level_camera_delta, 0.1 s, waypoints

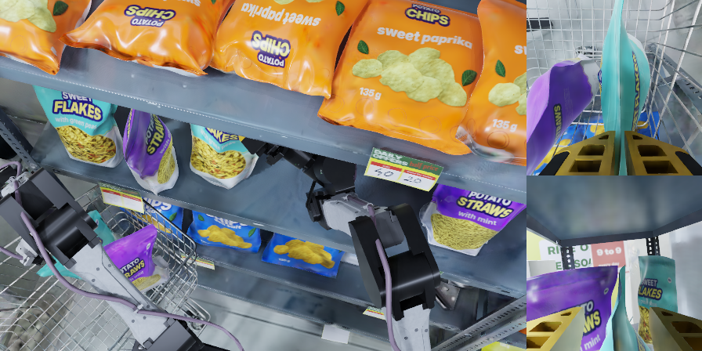R -23 805 526, -80 -39 46, 46 10 88, 42. L -446 1159 418, 6 100 -4, -79 7 61, 4. Camera 1059, 0 89 45, 100 0 0

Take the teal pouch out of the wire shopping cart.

R502492498502501500505 L500455496501500500496
